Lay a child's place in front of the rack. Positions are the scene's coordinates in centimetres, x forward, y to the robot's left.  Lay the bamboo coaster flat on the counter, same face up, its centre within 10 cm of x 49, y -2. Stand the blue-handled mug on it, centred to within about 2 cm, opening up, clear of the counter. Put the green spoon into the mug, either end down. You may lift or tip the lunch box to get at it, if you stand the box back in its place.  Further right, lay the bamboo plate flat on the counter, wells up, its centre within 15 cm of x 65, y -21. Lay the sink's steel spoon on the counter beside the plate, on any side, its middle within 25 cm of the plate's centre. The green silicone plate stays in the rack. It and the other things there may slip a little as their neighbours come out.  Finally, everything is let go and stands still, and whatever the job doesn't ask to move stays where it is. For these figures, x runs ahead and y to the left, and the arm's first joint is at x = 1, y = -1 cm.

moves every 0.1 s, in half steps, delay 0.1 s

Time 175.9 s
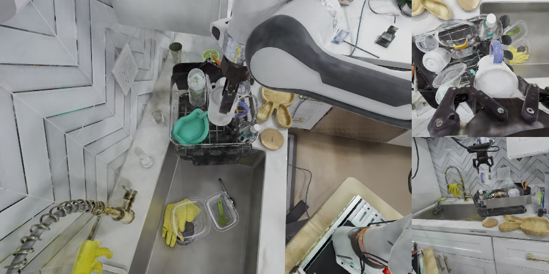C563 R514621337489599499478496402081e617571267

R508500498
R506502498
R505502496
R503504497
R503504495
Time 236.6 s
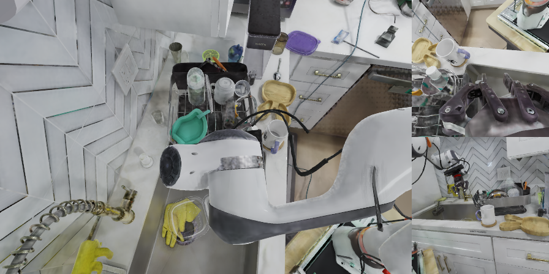C563 R536653294560577523504525403040e609576271

R459562459504488491500
R471542477505492495500
R471546479503494495500
R469550478503496495500
R463562473503494495500
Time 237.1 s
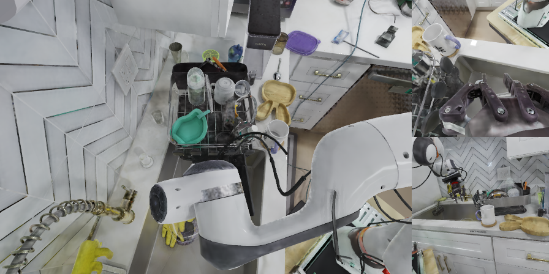C563 R532665285562574526513523404040e601582274

R464550477
R459556474502496499500
R457560473500498500500
R453570472500496500500e445550503
R454560478e452544501
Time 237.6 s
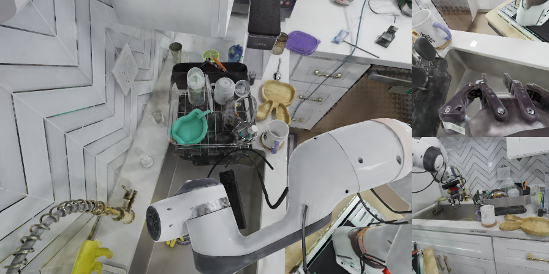C563 R529676279565571528518521404040e594588276

R454564476501496502500
R451566472
R448572469501496502500
R453560474
R453566472501496502500
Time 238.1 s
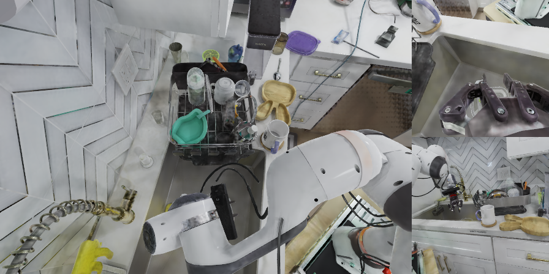C563 R526689273566570528522518404040e586595276

R450570470501496502500
R449578467500496500500
R453564472
R452570470501498502500
R450572469499498502500
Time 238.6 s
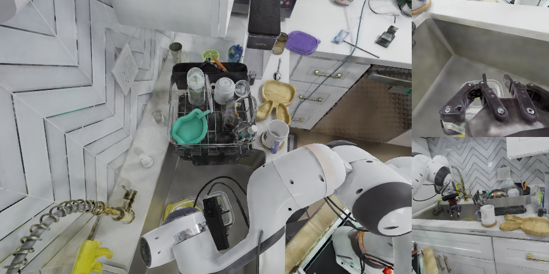C563 R522702266567569529526516405040e578604275

R449576467499498502500e450568470
R453566472e456562469
R456560475500498500500
R458552477
R461546480500496500500
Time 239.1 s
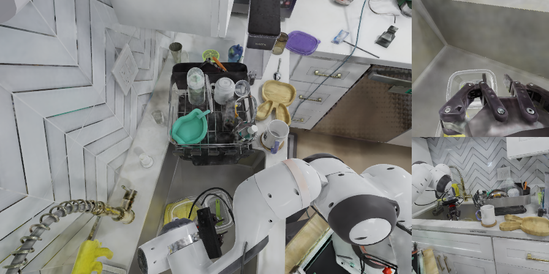C563 R518715260567568529527513405040e572613271

R463540486
R466534491
R469526494
R470522498501498502500
R473520499
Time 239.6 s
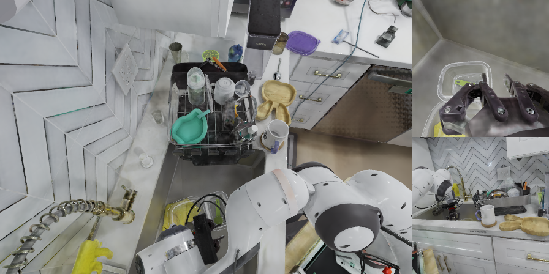C563 R516721256568568529528512405040e568620268

R473520499501496502500
R475520499
R475516499
R477512500
R478508504
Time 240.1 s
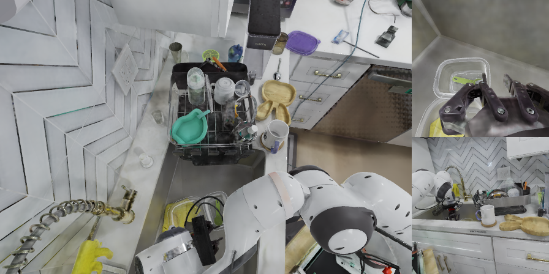C563 R515724255568568529529512405040e567622267

R479504506
R479504508
R481502507
R485502504
R492502500
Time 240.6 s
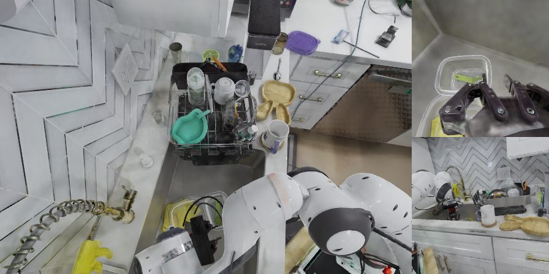C563 R513725255567568530530512405040e567623266

hold
hold
R502496499
R504494501
R504494499
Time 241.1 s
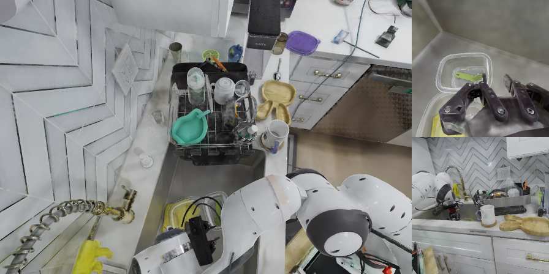C563 R512725255566568530530513405040e566625266

R502496499
hold
hold
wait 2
Re500482479
Re500466454
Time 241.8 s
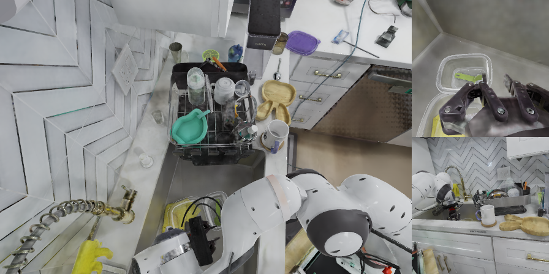C563 R512725255567568530530513405040e566624264

Re500452427
R496494499e502444410
R491486498e505444401
R496486499
R503494503
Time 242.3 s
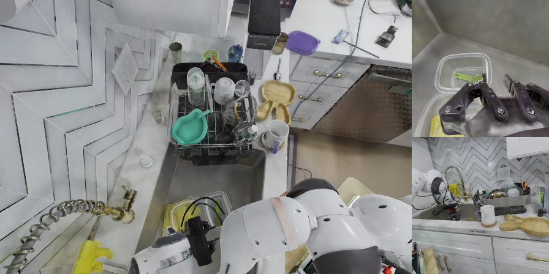C563 R511725255567567531530513406040e565619254

R510506506
R515514508495504497500
R510514506495504497500
R504508499
R498502492
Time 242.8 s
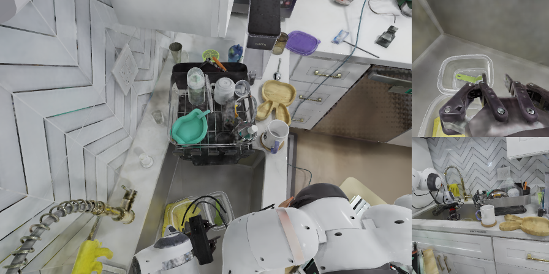C563 R512725256567568530530513405040e566616250

R495500491
R495498491
R496498493
R496498495
R497498497
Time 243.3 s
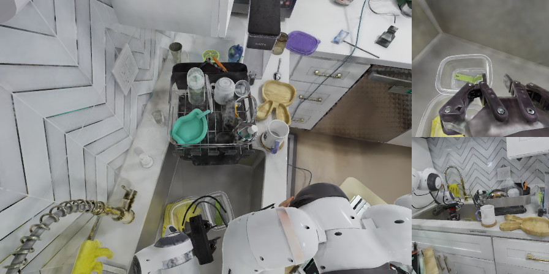C563 R512725256567568530530512405040e566616250

hold
hold
R496498501
hold
hold
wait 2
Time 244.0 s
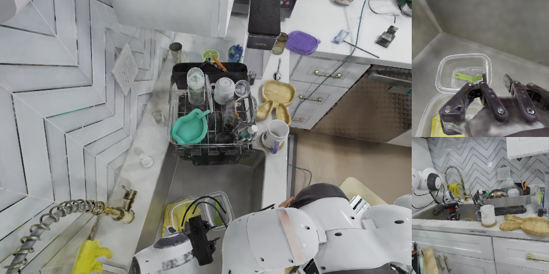C563 R512725255567568529530512405040e566616250

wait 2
R513520511
R523540523
R537558529502502499500
R548570536
R545564533
R539552528
R533538520
